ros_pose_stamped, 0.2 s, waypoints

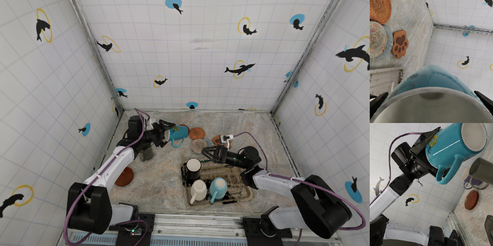R 248 -20 249, 23 97 9, 41 -1 -91, 96. L 352 137 252, 51 -80 -33, 25 -23 94, 80. Camera -124 46 864, 66 3 -75, 4 -100 -1
right_pose: {position: {x: 0.2483, y: -0.0199, z: 0.2486}, orientation: {x: -0.673, y: -0.059, z: -0.234, w: 0.699}}
right_gripper: {position: 0.0958}
left_pose: {position: {x: 0.3521, y: 0.1370, z: 0.2524}, orientation: {x: 0.771, y: 0.262, z: 0.138, w: 0.564}}
left_gripper: {position: 0.0795}

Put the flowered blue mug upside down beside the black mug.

right_pose: {position: {x: 0.2503, y: -0.0168, z: 0.2496}, orientation: {x: -0.671, y: -0.059, z: -0.230, w: 0.702}}
left_pose: {position: {x: 0.3089, y: 0.1146, z: 0.3178}, orientation: {x: 0.708, y: 0.158, z: 0.079, w: 0.684}}
left_gripper: {position: 0.0384}
